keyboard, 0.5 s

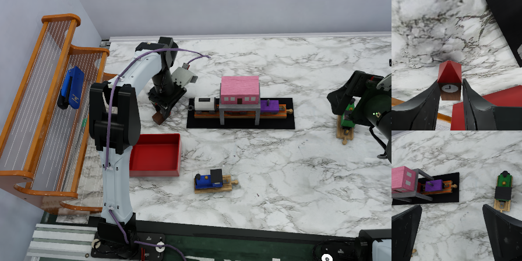R 283 632 425, -12 40 91, 93 36 -4, 85. L -206 838 561, -1 100 2, 74 2 -67, 28. Camera 865, -10 86 50, 99 12 0

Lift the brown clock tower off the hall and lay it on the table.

L> d2 r5 w8 i2 x28
